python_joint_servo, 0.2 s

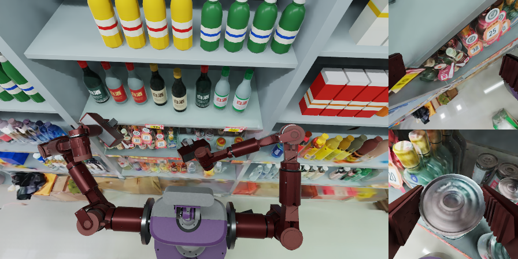R joints 32 92 -15 -110 57 63 101, 445 42 149, 71 39 -59, 48 -88 0, 51. L joints -25 51 -43 -114 -99 127 -36, 378 373 381, 57 0 -82, -52 -77 -37, 92. Camera -116 -22 1194, 53 2 -85, 5 -100 1
right.servo_j([0.555, 1.598, -0.263, -1.919, 0.989, 1.092, 1.760])
right.gripper.move(0.051)
left.servo_j([-0.442, 0.893, -0.756, -1.997, -1.736, 2.219, -0.635])
left.gripper.move(0.092)

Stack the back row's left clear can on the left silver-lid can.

right.servo_j([0.564, 1.605, -0.271, -1.914, 1.000, 1.084, 1.763])
right.gripper.move(0.041)
